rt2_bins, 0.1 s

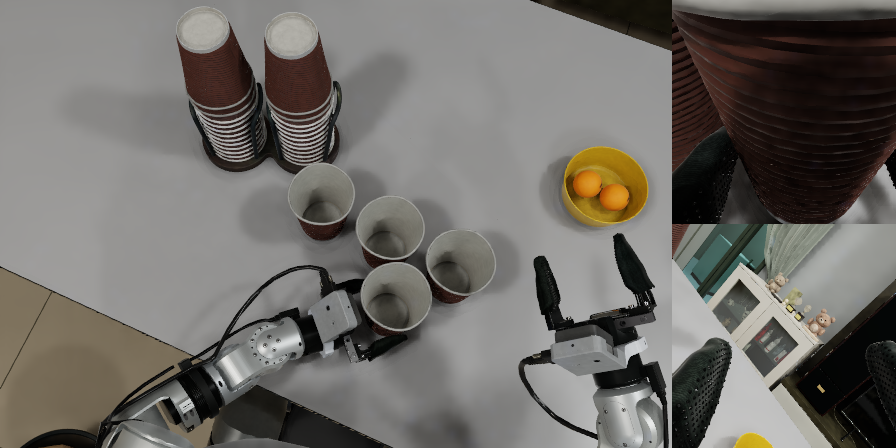R 353 -167 280, 77 61 19, 34 -65 68, 74. L 282 -3 43, 66 -73 -19, -74 -67 0, 71. Camera 67 -16 961, 31 13 -94, 38 -92 0

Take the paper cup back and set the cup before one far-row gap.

0 128 128 128 128 128 128 12 128 128 128 128 128 128 32
